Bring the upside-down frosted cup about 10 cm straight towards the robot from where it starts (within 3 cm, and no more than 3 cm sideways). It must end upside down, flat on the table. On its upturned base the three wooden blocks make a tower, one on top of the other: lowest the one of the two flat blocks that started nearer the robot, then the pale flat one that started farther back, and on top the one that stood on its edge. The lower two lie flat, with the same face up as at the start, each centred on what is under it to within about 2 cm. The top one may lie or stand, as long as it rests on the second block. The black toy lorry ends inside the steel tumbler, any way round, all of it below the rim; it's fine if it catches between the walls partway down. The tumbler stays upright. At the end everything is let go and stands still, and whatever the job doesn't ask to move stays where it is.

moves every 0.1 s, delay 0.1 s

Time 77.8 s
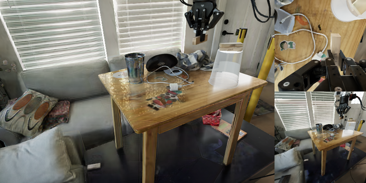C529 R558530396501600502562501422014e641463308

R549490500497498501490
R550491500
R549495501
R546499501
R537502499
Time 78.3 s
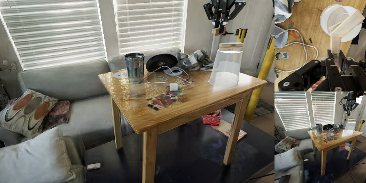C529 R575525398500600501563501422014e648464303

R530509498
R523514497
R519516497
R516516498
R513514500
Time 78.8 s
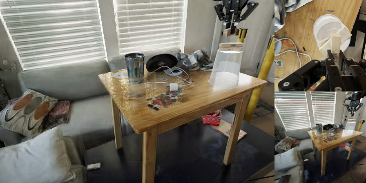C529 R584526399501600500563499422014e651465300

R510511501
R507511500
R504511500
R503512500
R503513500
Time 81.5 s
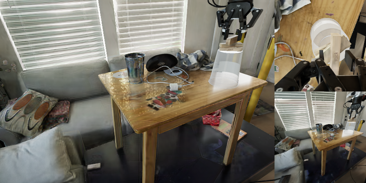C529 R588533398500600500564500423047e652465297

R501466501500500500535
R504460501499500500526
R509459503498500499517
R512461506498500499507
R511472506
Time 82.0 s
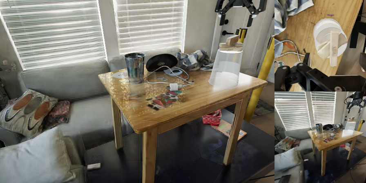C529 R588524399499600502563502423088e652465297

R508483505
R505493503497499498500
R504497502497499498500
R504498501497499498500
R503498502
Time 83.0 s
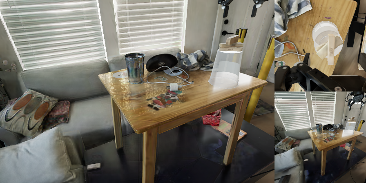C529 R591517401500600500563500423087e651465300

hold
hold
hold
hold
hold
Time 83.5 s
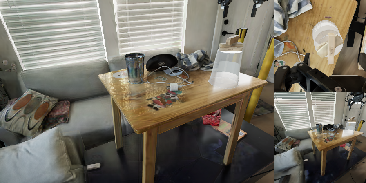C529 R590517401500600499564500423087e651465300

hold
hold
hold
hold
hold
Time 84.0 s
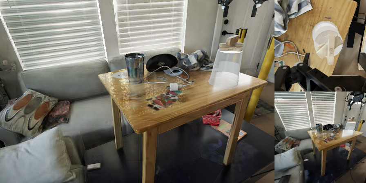C529 R591517401500600500564500423087e651465300

hold
hold
R500501499
hold
hold
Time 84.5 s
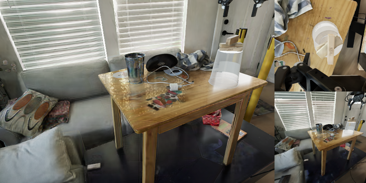C529 R591516401500600500564500423087e651465299

done
